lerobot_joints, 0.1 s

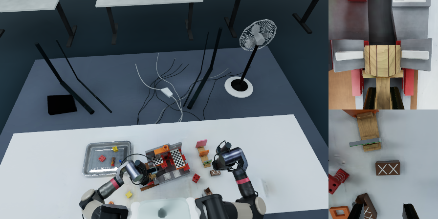R joints -17 -53 -14 -113 -57 104 -74, 293 -386 165, 6 4 -100, 1 -100 -4, 48. L joints -40 42 -40 -110 46 78 109, 298 101 56, 7 -25 -96, -96 -27 0, 16. Camera -96 -14 1426, 57 -3 -82, -8 -100 -2
{"right_j1.pos": -17.3, "right_j2.pos": -52.5, "right_j3.pos": -14.3, "right_j4.pos": -113.5, "right_j5.pos": -56.9, "right_j6.pos": 104.0, "right_j7.pos": -73.9, "right_grip.pos": 100, "left_j1.pos": -40.2, "left_j2.pos": 42.3, "left_j3.pos": -39.6, "left_j4.pos": -109.7, "left_j5.pos": 45.5, "left_j6.pos": 78.4, "left_j7.pos": 108.9, "left_grip.pos": 33}

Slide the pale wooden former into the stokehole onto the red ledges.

{"right_j1.pos": -17.3, "right_j2.pos": -52.5, "right_j3.pos": -14.3, "right_j4.pos": -113.5, "right_j5.pos": -56.9, "right_j6.pos": 104.0, "right_j7.pos": -73.9, "right_grip.pos": 100, "left_j1.pos": -40.5, "left_j2.pos": 41.9, "left_j3.pos": -39.8, "left_j4.pos": -109.4, "left_j5.pos": 45.4, "left_j6.pos": 78.5, "left_j7.pos": 108.7, "left_grip.pos": 0}
